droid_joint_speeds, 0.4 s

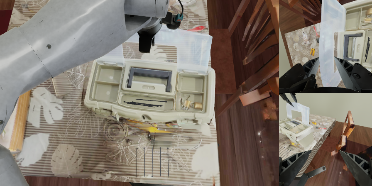R joints 15 57 -8 -129 54 31 50, 256 -395 266, 77 31 -56, 39 -92 3, 78. L joints -34 -74 28 -76 -42 41 -61, 527 30 311, 34 -4 -94, -93 12 -34, 41. Camera 161 10 859, 33 7 -94, 2 -100 -6

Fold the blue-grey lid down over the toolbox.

[0.00, 0.00, 0.00, 0.00, 0.00, 0.00, 0.00, 0.00, -0.16, 0.07, 0.08, -0.23, -0.17, 0.06, 0.10, 0.47]
